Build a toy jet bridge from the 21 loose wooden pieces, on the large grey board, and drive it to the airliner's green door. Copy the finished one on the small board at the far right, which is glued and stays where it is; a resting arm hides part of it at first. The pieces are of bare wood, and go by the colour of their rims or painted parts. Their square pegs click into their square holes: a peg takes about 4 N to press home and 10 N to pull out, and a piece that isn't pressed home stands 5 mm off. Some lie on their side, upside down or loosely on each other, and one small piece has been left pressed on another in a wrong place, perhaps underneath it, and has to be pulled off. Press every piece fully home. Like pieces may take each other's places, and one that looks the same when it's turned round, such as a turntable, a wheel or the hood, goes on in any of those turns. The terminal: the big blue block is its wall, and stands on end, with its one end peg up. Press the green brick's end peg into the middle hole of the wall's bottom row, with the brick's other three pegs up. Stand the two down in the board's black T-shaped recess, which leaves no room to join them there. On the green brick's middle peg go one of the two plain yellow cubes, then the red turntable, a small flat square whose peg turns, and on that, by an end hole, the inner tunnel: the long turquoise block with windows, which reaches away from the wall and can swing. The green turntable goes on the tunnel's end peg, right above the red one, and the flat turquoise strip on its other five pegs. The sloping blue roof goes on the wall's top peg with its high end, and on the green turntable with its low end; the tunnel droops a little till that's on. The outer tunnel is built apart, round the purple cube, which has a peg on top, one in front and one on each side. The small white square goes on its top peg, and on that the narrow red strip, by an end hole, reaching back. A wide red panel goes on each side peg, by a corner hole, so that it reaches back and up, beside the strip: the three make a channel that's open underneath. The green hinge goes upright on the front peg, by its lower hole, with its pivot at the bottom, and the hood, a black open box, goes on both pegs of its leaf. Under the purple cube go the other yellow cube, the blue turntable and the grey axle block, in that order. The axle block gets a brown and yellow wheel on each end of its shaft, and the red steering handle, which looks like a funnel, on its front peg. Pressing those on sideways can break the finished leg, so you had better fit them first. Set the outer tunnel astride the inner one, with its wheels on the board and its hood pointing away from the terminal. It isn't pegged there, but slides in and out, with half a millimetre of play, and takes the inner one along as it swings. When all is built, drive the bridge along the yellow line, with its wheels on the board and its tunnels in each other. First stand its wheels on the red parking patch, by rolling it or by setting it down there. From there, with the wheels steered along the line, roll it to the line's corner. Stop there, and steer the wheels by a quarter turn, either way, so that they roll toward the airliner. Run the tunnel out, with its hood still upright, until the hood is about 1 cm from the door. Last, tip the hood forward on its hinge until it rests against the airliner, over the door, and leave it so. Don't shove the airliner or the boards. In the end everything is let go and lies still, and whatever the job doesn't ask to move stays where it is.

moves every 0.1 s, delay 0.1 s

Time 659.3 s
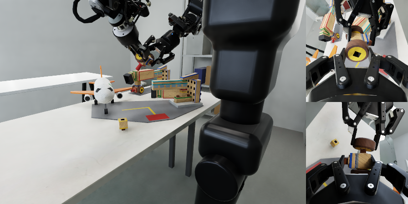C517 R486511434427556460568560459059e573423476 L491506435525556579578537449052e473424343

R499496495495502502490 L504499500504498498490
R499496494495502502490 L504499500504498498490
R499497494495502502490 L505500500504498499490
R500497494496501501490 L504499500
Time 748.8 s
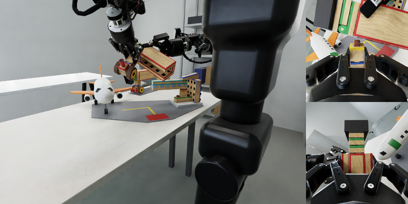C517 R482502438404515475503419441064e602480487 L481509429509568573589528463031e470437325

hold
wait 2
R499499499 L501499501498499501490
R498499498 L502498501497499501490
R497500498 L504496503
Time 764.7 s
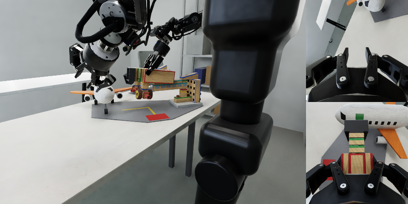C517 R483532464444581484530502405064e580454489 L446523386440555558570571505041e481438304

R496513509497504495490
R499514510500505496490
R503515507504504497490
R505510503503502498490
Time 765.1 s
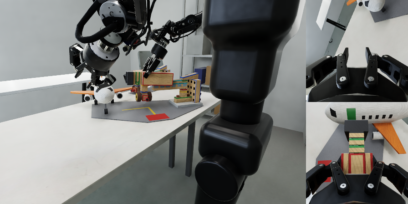C517 R482537468446583488525502403064e578455488 L446523386440555558570571505041e481438304

R505508503500501497490
R504508505498501496490
R503506505498501497490
R503506502501501499490
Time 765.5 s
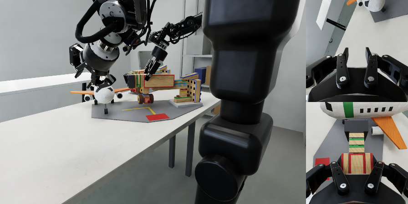C517 R484539469449585487523499403064e578456487 L446523386440555558570571505041e481438304

R504507500504501499490
R504506499
R504505499499499498490
R504505501497500498490
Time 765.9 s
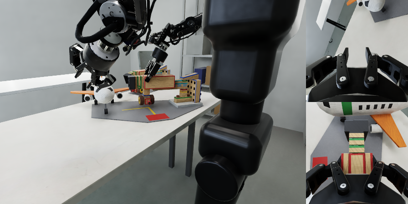C517 R484541469450586489523501403064e577457487 L446523386440555558570571505041e481438304

R503504502499500498490
R502504501
R502503500
R502502500
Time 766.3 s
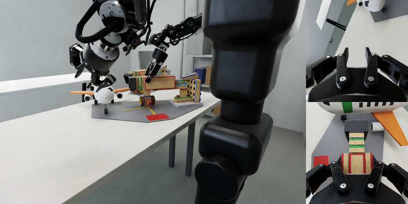C517 R485542469451586489523500403064e577457487 L446523386440555558570571505041e481438304

R502501500
R502501500
R502501500
R501501501
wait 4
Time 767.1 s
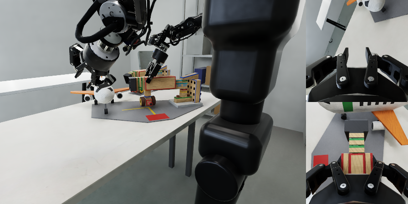C517 R485542469451587489523500403064e577457487 L446523386440555558570571505041e481438304

R500501500
R500502501
R500503500501500501490
R500504499502500501490
R500504499
R500503499499500500490
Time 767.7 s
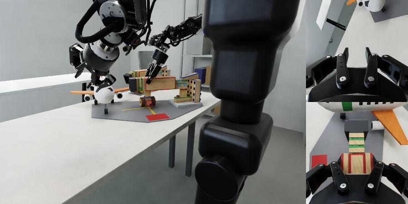C517 R485543470451586490523502403064e577458487 L446523386440555558570571505041e481438304

R500502499
hold
hold
hold
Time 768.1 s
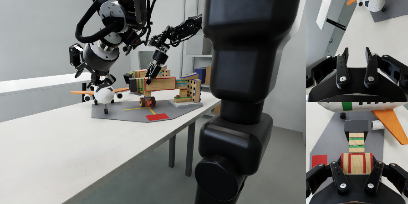C517 R485544470451586489523501403064e577458487 L446523386440555558570571505041e481438304

R501501495500497500507
R503501491500495500500
R506501483500491500500
R508501477500488500500
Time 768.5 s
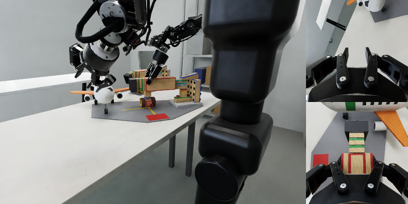C517 R486544466451586486530501404064e577457487 L446523386440555558570571505041e481438304

R509501476500487499500
R509501476500487499500
R509501475500486500500
R509501475500486500500
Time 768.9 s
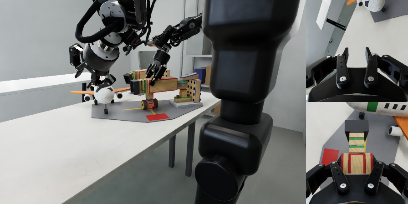C517 R489544456454586477547501412065e576456486 L446523386440555558570571505041e481438304

R509501475500487499500
R509501475500488499500
R509501474499488500500
R509501475499488500500
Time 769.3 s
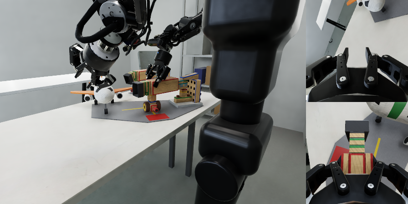C517 R492544446459586469562501421065e574455485 L446523386440555558570571505041e481438304

R509501475500488500500
R509501477500490500500
R506501484500493499500
R505501488500495499500
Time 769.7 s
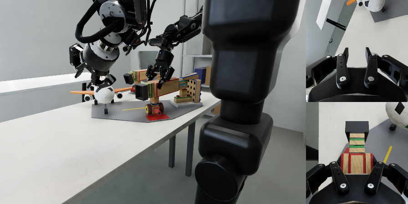C517 R495544437464586464572501430065e572454484 L446523386440555558570571505042e481438304

R505501488500495500500
R505501488500495500500
R505501490500496500500
R504501492500497500500
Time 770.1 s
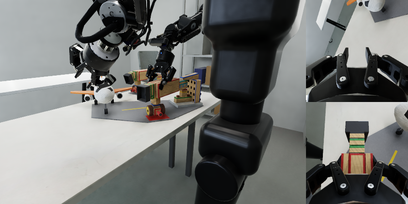C517 R497544432465586461576502435065e571454483 L446523386440555558570571505042e481438304

R504501492499497499500
R503501492500497500500
R503501492500497500500
R503501494e496495497
